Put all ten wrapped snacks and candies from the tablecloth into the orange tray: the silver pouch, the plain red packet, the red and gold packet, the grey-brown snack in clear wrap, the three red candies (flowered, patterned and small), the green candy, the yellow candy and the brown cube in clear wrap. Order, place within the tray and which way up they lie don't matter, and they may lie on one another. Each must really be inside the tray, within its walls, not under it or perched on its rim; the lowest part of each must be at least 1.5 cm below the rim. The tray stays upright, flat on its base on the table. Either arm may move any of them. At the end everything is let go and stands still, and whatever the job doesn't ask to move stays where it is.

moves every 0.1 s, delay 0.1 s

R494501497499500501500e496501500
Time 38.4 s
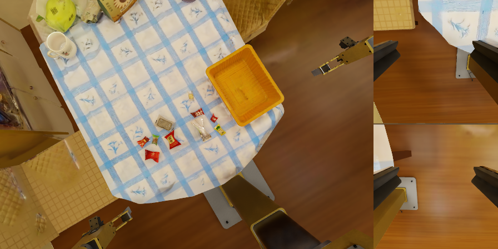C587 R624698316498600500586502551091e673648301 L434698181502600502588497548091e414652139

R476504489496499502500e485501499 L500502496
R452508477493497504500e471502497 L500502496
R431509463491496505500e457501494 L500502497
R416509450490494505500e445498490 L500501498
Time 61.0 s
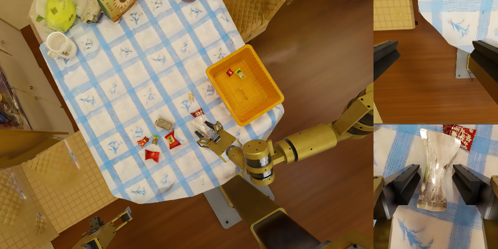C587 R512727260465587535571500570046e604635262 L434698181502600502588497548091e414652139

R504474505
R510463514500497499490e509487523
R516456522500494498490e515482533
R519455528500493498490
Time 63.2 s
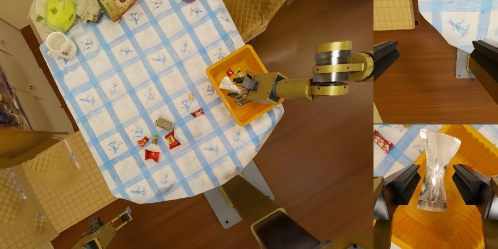C587 R542706299467592521534491594046e637627297 L434698181502600502588497548091e414652139

R534553520501497495490e527529502
R516523507e512512500
R505506500
hold
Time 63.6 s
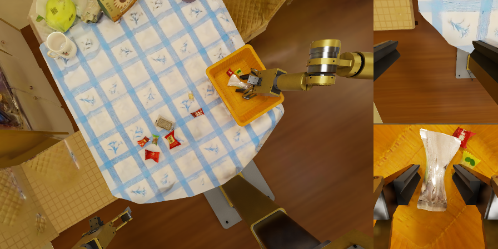C587 R552724306471593520529489595046e647639299 L434698181502600502588497548091e414652139

hold
hold
R500500500500500500514
R500500500500500500514
R500500500500500500512
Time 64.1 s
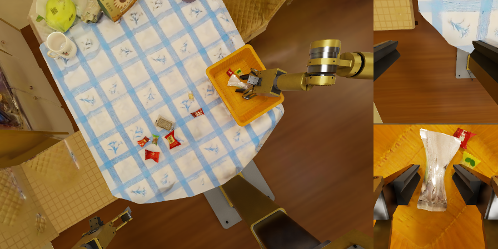C587 R552724306470593520529489595050e647639299 L434698181502600502588497548091e414652139

hold
hold
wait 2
R494488496
R488477492
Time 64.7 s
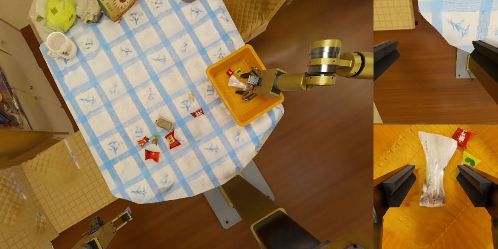C587 R553724306472594520529488595058e646637299 L434698181502600502588497548091e414652139

R474467485498492503500
R465464478497485505500
R463465477497485505496
R462467475497485505500
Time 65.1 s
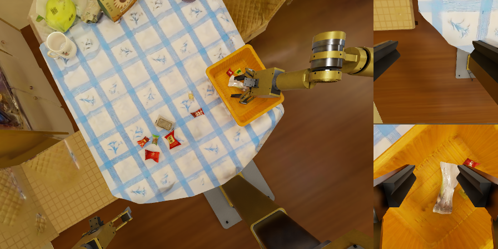C587 R542712299465593513515492599057e641634298 L434698181502600502588497548091e414652139

R465471477497485505491
R469474479497485505493
R482485489498492503500
R494496497
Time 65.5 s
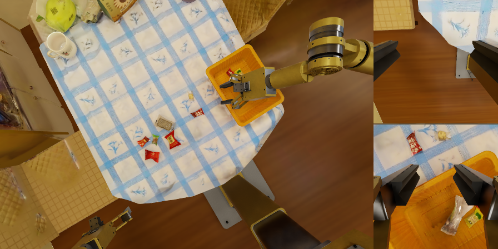C587 R529701290457590501494497600048e635630296 L434698181502600502588497548091e414652139

hold
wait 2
R497504496499498500500e499502499
R487515487498493501500e493505495
R476527478496489502500e486508489
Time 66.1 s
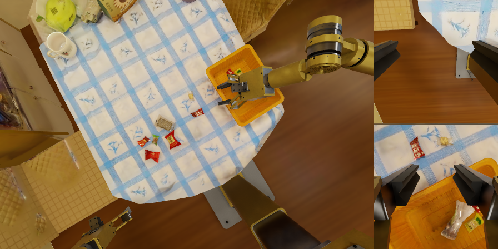C587 R526701289456590498491497600048e634630295 L434698181502600502588497548091e414652139

R471535475496488503500e482510485
R471536478497489504500e481510484
R477532484499491503500e483509485
R487520492500495502500e489506490
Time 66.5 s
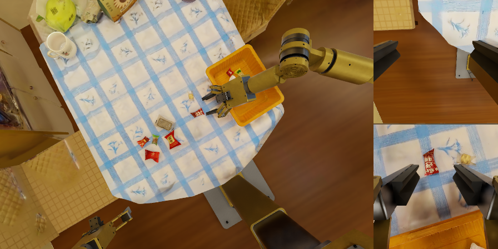C587 R514714281452587487473500596048e628634290 L434698181502600502588497548091e414652139

R494509495e495503495
R500503499
R500500500
hold
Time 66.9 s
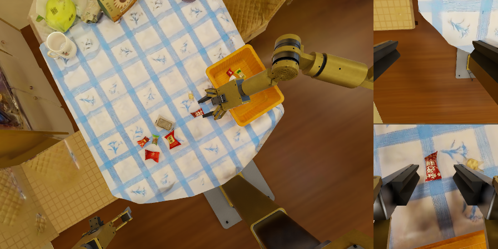C587 R512717279452586485471500596048e625635288 L434698181502600502588497548091e414652139

hold
R497505497
R495509494
R496507494
R495507495
R494510495
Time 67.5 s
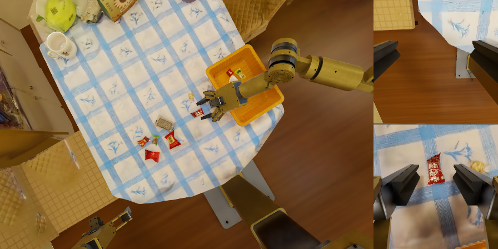C587 R510720277452586485471500596048e624636286 L434698181502600502588497548091e414652139

R496508496
R496508497
R494510497
R496507496
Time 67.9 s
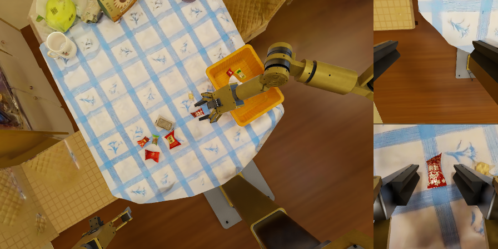C587 R508724276452586485471500596048e622637284 L434698181502600502588497548091e414652139

R497505497
R497506499
R498504498500500499460
R499501498500500500460
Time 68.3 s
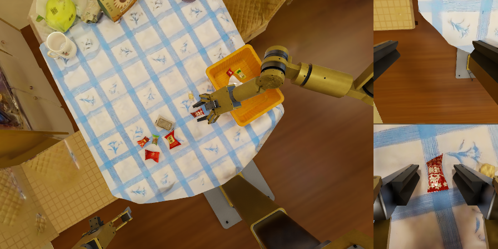C587 R507726276452586485471500596042e620638282 L434698181502600502588497548091e414652139

R499500499500500500464
R501501501500500500474
R500500500500500500474
R500500501500500500474
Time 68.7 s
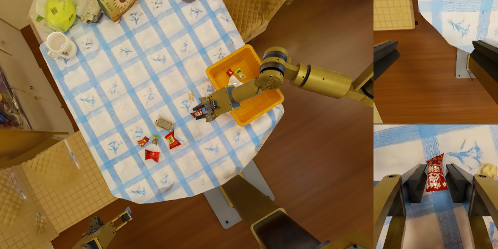C587 R507727275452586485471500596027e620638282 L434698181502600502588497548091e414652139

R501487502
R504475504
R510463513503501498490
R516457520505501495490
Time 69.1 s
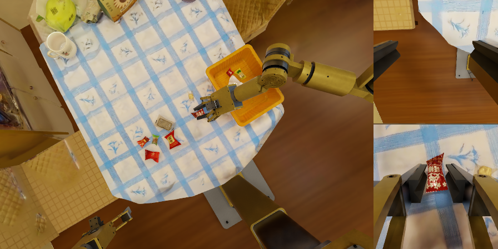C587 R509721275453587485471501596027e621635284 L434698181502600502588497548091e414652139

R520458526506500495490
R523461530506501495490
R524469530506501495490
R521473527507501495490
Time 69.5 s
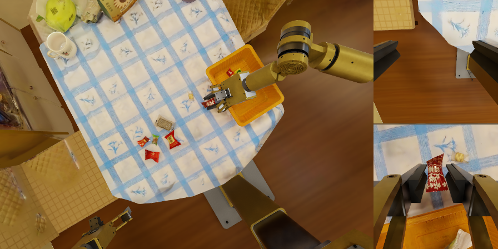C587 R518705285461592492471496596027e623624289 L434698181502600502588497548091e414652139

R511485515504501498490
R501494505
hold
hold
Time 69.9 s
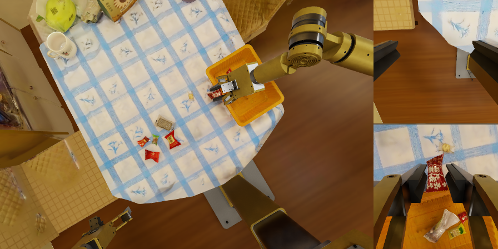C587 R522699291463593497472492596027e625619291 L434698181502600502588497548091e414652139

hold
R518513522503500497490e509506506
R560540570509502491490e531520518
R598559601513504486490e551529526
R592550583510504487490e547524521
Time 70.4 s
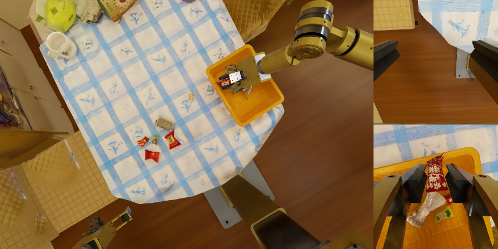C587 R537710309471595507471485595027e630623295 L434698181502600502588497548091e414652139

R544522536504502494490e522510508
R510505507
hold
hold
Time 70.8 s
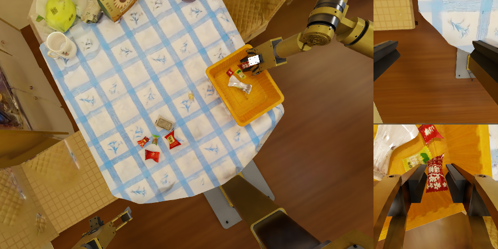C587 R556720325480597513473481594027e641628299 L434698181502600502588497548091e414652139

hold
R500506500
R500512500
R501508500500500500514
R501503499500500500514
R500500500500500500512
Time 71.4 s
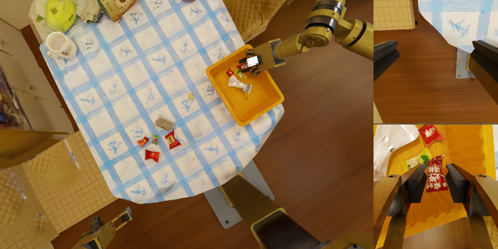C587 R555721325479597513473481594031e641629299 L434698181502600502588497548091e414652139

hold
hold
hold
hold
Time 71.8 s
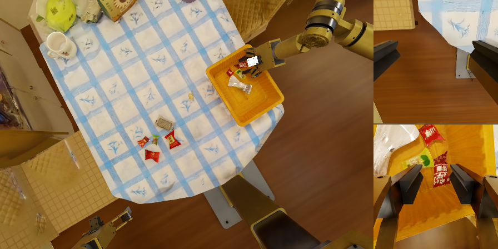C587 R555722325479597513473481594038e641629299 L434698181502600502588497548091e414652139

R503488500
R507475501
R517465505500500499500
R527459509499500498500
R533461512499501499508
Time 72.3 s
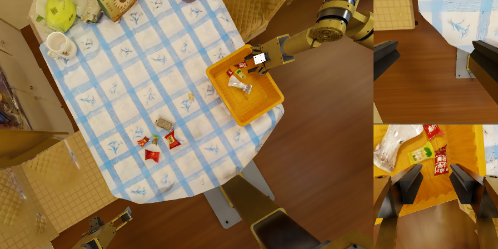C587 R561712325481597512471483594038e645625302 L434698181502600502588497548091e414652139

R536462512499501499508
R540465513500501498512
R539467513500501499508
R537472512499501499512
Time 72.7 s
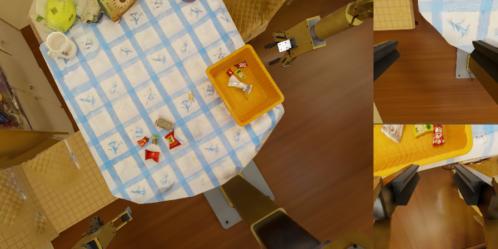C587 R576697328484598511472485595049e656617306 L434698181502600502588497548091e414652139

R534475511499501498509
R519486506500500499506
R504495503
hold
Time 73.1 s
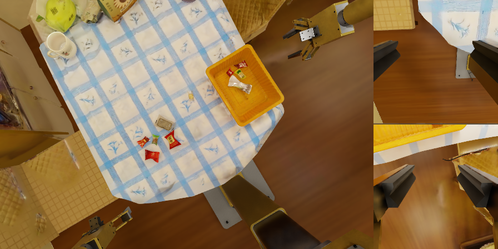C587 R587689331486599510472486595059e663612307 L434698181502600502588497548091e414652139

hold
hold
L504501506501500499500e502501503
L515505523502501496500e507504511
L529510545504503493500e514507521
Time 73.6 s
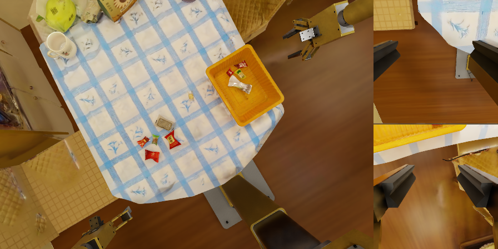C587 R587689331486598510472486595059e663612307 L435698183503600502588496548091e415653140

L541514566507505491500e522510530
L550516581509506490500e530512537
L556519592510507492500e538512542
L560522598512509495500e545510544
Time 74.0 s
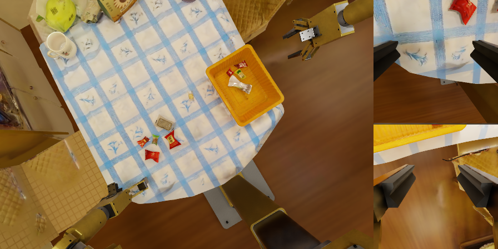C587 R587689331486598510472486595059e663612307 L451704213516598513589480540091e425656152

L560523598513510499500e551509543
L559522593513512503500e556505541
L560521589513514506500e559502538
L557517580514515510500e559499532
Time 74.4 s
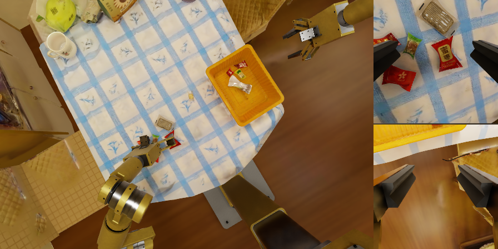C587 R587689331486598510472486595059e663612307 L474713255518594530595475521091e445659169

L554512570514516512500e556497525
L550506555512516512500e550495519
L543502544510514512500e544494515
L533499530507510509500e533495510
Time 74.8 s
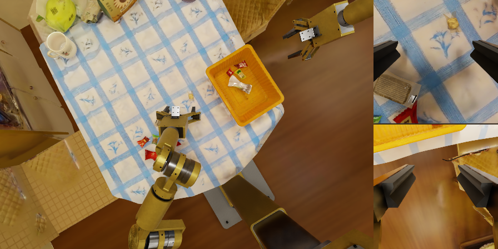C587 R587689331486598510472486595059e663612307 L493718283510589545600492495091e466659179

L522498517505506505500e520497505
L510499506502503502500e508499502
L502500501
hold
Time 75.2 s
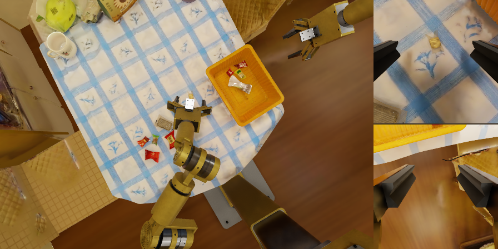C587 R587689331486598510472486595059e663612307 L500717290507586550599499487091e474657181

hold
hold
L501504502500500500460
L501507504500500500460
L501508504500500500466
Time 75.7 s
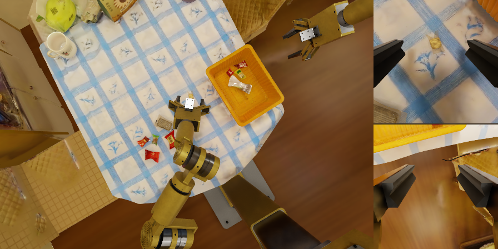C587 R587689331486598510472486595059e663612307 L500718290507586550599499487072e474657181

L501508504500500500486
L501505502e495495503
L501504501e493494503
L498505503
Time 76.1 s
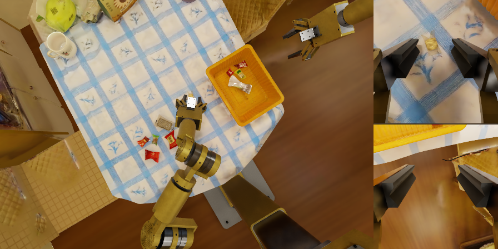C587 R587689331486598510472486595059e663612307 L502721292508586550599499486046e474656182

L498506504
L500505503
L500504502
L501504502
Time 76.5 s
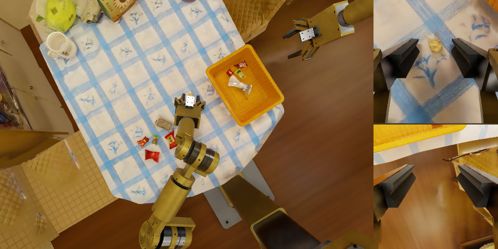C587 R587689331486598510472486595059e663612307 L501723293507586550599499487046e473655182

L501504502e495494503
L501503502e494493503
L496502502
L498502502
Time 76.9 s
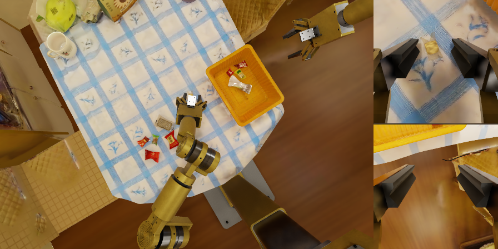C587 R587689331486598510472486595059e663612307 L502724294508586550599499486046e473654183

L500503501
L500502501
L500502501
L500502501
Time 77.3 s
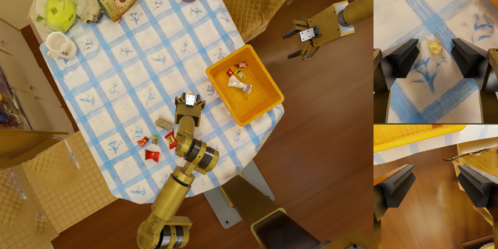C587 R587689331486598510472486595059e663612307 L501725295507586550599499487046e473654183

L501502500e495495502
L500502500e494495502
L496502501
L498502500
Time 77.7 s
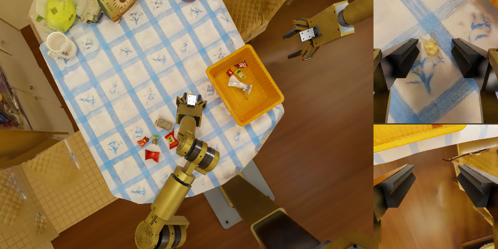C587 R587689331486598510472486595059e663612307 L502726295508586550599499486046e472653183

L500503499
L500503500
L500503500
L500502500
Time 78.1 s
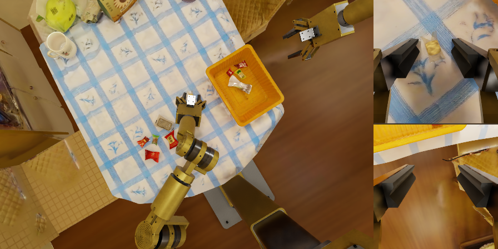C587 R587689331486598510472486595059e663612307 L502727295508586550599499486046e472653183

Le496495502
Le496495502
L497500500
hold
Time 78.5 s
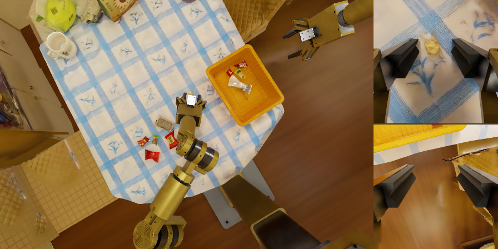C587 R587689331486598510472486595059e663612307 L502727295507586550599500486047e471652184

hold
hold
L500501500
L500502500
L500500500
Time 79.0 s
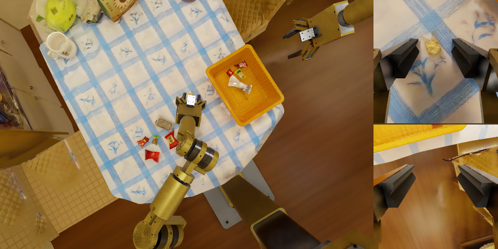C587 R587689331486598510472486595059e663612307 L502728295507586550599500486047e471652184

L500500500
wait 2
L499497500
L499494500
L499496500500500500460
L500498500500500500460
L500500500500500500465
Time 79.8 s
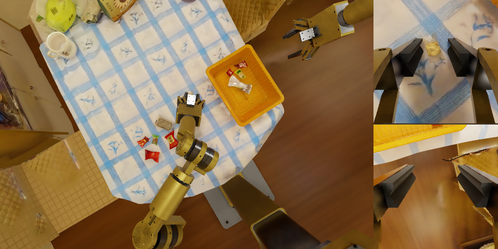C587 R587689331486598510472486595059e663612307 L502726295507586550599500486029e470652184

L500500500500500500479
L500500500500500500479
L501500500500500500479
L503486500
L505471500
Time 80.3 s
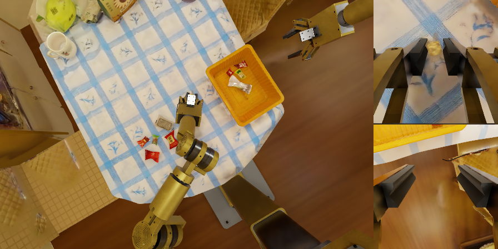C587 R587689331486598510472486595059e663612307 L502726295507586550599500486022e470651184

L515460502502500497490
L524456502503501495490
L532460502504502494490
L537463502504501494490
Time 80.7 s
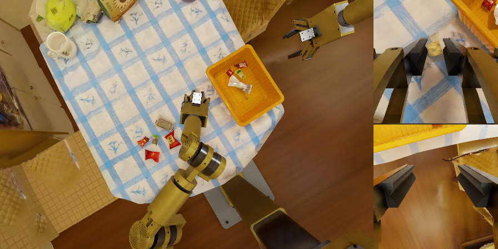C587 R587689331486598510472486595059e663612307 L509710295512585552599495486022e469647186

L536471500504501494490e500491504
L534475500504502494490e498492503
L515488500502501498490
L504496501
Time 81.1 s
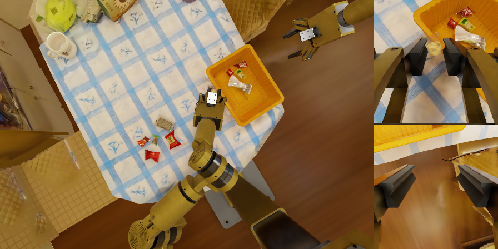C587 R587689331486598510472486595059e663612307 L522699294520581555598487484022e469645187

hold
hold
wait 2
L505503501e501500500
L519510504501500498490e506501500
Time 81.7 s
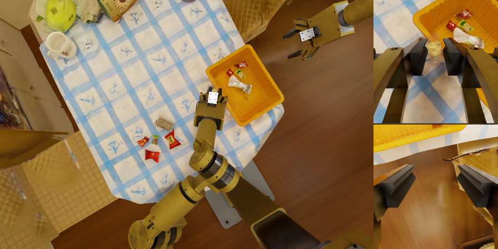C587 R587689331486598510472486595059e663612307 L523699295519581556598488484022e470644188

L535519506503500497490e512502500
L549528505503500496490e518503500
L558532502503501495490e523503500
L560533498504502495490e525503500
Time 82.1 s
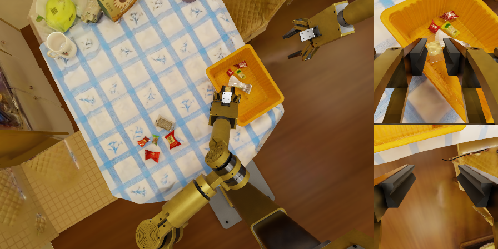C587 R587689331486598510472486595059e663612307 L539706298524577560597482484022e476645188

L559533494504503494490e524504499
L552530491502503495490e523503498
L540523491501503496490e520502498
L526513493501502498490e512501499
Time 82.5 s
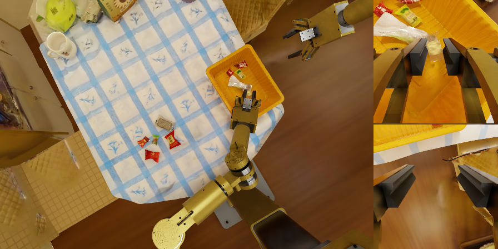C587 R587689331486598510472486595059e663612307 L563718296533571562594474480022e485646187

L509506497e504501499
L502501499
hold
hold
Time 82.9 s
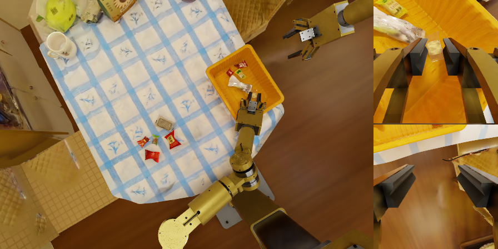C587 R587689331486598510472486595059e663612307 L567721295534571562594473479022e487646187

hold
L500500500500500500514
L500500500500500500514
L500500500500500500513
hold
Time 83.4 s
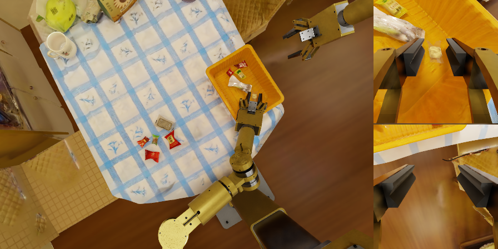C587 R587689331486598510472486595059e663612307 L567721295534571562594473479032e487646187

hold
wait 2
L494489498
L487479496
L472471495497493500500
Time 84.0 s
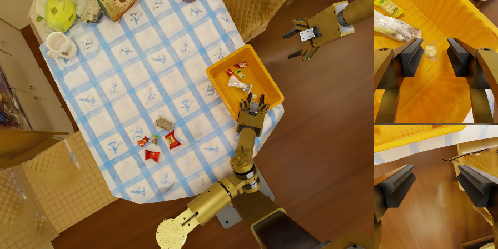C587 R587689331486598510472486595059e663612307 L567718293535571562594473478034e485645188

L462468492494485501500
L463466491495484501518
L464468490495484501518
L464472490494484501529e494472509
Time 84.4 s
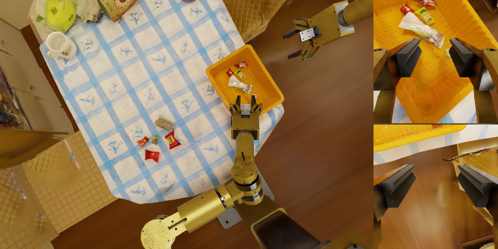C587 R587689331486598510472486595059e663612307 L552707289521576561596473501045e478639190

L469475492494484501519e500470509
L482483498497491501512
L497493501
hold
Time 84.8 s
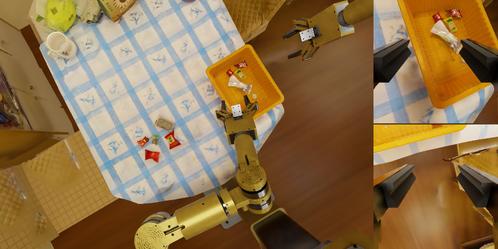C587 R587689331486598510472486595059e663612307 L540699286509581558595475520068e477631193

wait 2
L484504501498494501500e500500500
L441515499493480501500e495502499
L398526488487466502500e488505498
L372532469482456503500e485506497
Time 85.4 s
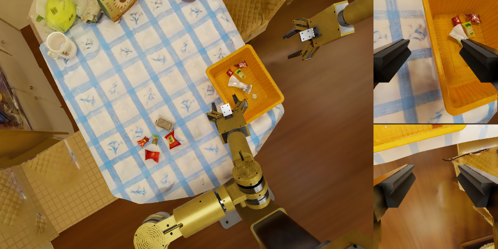C587 R587689331486598510472486595059e663612307 L524703285497585553589478540068e475631192

L378530450481454502500e484507497
L404523445484462502500e485506496
L442513459489476502500e490504497
L479505485496491501500e497502499
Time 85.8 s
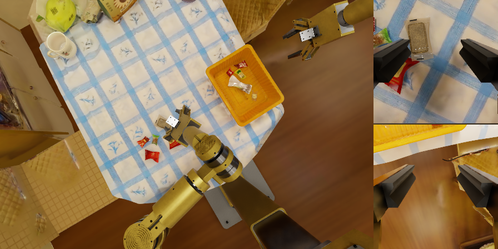C587 R587689331486598510472486595059e663612307 L479714266471594520550497586068e470633191

L496501497
hold
hold
hold
